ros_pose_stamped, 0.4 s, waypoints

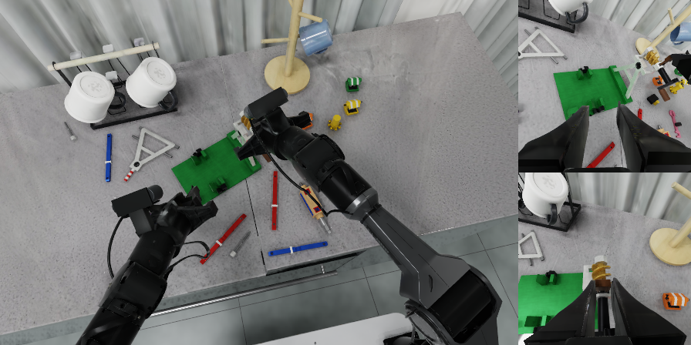R 501 -70 170, 74 29 -60, 36 -93 1, 15. L 371 93 168, 76 -28 -59, -2 -91 41, 27. Camera 141 -2 759, 39 -7 -92, -20 -98 -1
right_pose: {position: {x: 0.5010, y: -0.0696, z: 0.1699}, orientation: {x: -0.880, y: -0.166, z: -0.438, w: 0.080}}
right_gripper: {position: 0.0150}
left_pose: {position: {x: 0.3714, y: 0.0930, z: 0.1680}, orientation: {x: 0.887, y: 0.079, z: 0.412, w: 0.194}}
left_gripper: {position: 0.0270}

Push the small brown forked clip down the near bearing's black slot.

right_pose: {position: {x: 0.5010, y: -0.0696, z: 0.1659}, orientation: {x: -0.883, y: -0.168, z: -0.431, w: 0.077}}
right_gripper: {position: 0.0000}
left_pose: {position: {x: 0.3718, y: 0.0936, z: 0.1682}, orientation: {x: 0.886, y: 0.086, z: 0.410, w: 0.196}}
left_gripper: {position: 0.0284}
